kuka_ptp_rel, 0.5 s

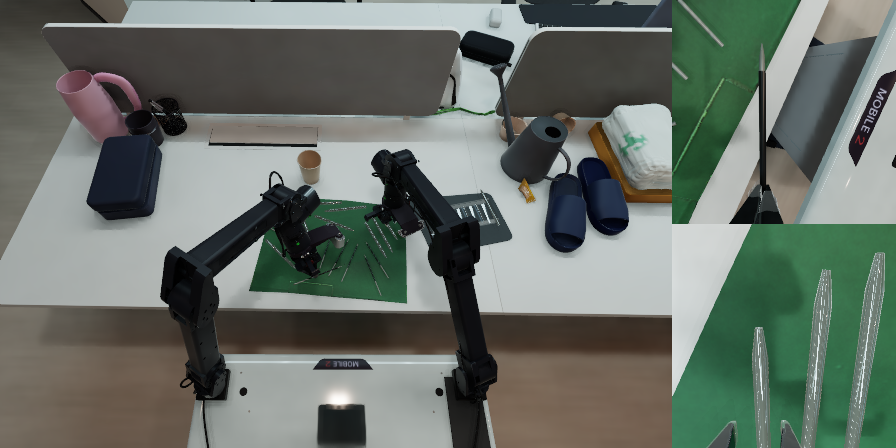R joints 22 137 128 -83 1 175, 428 -144 42, -7 -4 -100, -44 90 0, 24. L joints -33 106 91 -79 25 32, 237 67 118, -33 -31 -89, -82 -38 43, 2. Camera -102 11 958, 49 0 -87, 0 -100 0

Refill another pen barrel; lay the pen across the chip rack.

R: PTP_REL {A1 0.02, A2 2.26, A3 -1.85, A4 2.32, A5 -0.03, A6 0.00}
L: GRIP(0.0)
